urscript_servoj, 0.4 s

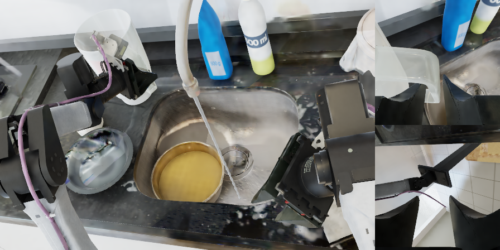R joints 13 60 63 -68 -34 41, 158 -75 235, 22 63 -75, -27 -70 -66, 44. L joints 18 115 69 25 47 15, 527 278 133, 84 -49 -24, -51 -86 1, 24. Camera -124 -194 847, 53 36 -77, 21 -93 -29
servoj([0.2341, 1.0405, 1.0988, -1.1910, -0.5965, 0.7240]) # right
rq_move(125) # right
servoj([0.3175, 2.0022, 1.2047, 0.4358, 0.8145, 0.2588]) # left
rq_move(184) # left

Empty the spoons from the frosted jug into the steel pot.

rq_move(123) # right
servoj([0.4064, 1.8707, 1.0935, 0.3775, 0.8970, 0.3096]) # left
rq_move(180) # left
